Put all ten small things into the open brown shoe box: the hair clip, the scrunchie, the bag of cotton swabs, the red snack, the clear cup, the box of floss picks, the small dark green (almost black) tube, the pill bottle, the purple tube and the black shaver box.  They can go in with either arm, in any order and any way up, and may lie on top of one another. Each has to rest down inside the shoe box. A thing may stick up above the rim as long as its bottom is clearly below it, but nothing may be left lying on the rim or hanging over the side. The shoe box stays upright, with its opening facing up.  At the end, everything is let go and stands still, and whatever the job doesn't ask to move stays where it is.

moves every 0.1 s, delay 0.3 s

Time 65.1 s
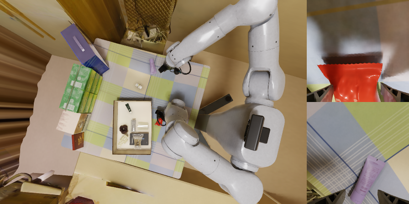C586 R519736317484599505420490440026e586626337 L511779236469592475588517455039e524647225

L501502500
L501502501
L501502501
L501502500
L501502500
L501502500
L501502500
L501502501
L501502501
L503491502
L504481503
L507462506501503498466
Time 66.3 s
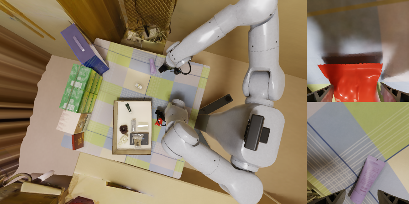C586 R519736317484599505420490440026e586626337 L511779236468592475587518455039e524646225

L509449508501507498480
L500438510501513499500
L494435510501518498500
L475440510502520498500e513447469
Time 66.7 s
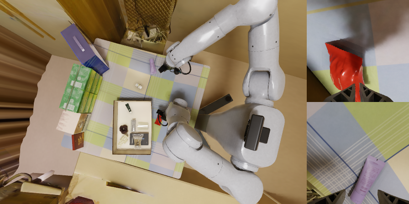C586 R519736317484599505420490440026e586626337 L513771237470592476587516453003e525640224

L500500500500500500500
L500500500500500500500
L508497502499509495500
L491488504
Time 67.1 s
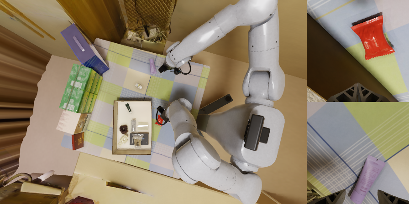C586 R519736317484599505420490440026e586626337 L510748240467593484575515436000e530617216

hold
Le505497505
Le505497505
hold
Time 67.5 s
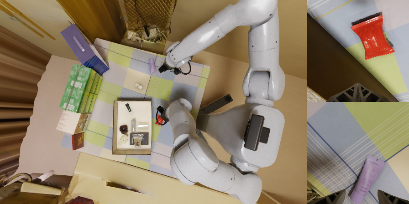C586 R519736317484599505420490440026e586626337 L511747240469594484573513432000e529618215

hold
hold
hold
L503508496498511497540
